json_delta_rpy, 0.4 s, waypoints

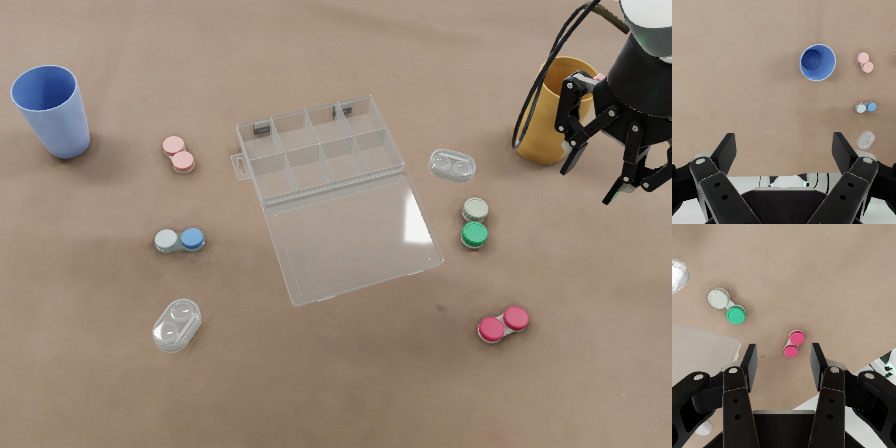R 424 -280 173, -14 9 -99, -69 -72 3, 49. L 522 417 356, -4 0 -100, -2 -100 0, 87. Camera 6 -5 711, 54 -2 -84, 4 -100 5

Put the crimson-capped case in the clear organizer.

{"right": {"position": {"x": -84.0, "y": 43.8, "z": -107.8}, "rotation": {"roll": 5.1, "pitch": 3.4, "yaw": -19.0}}, "left": {"grip": 1.00}}
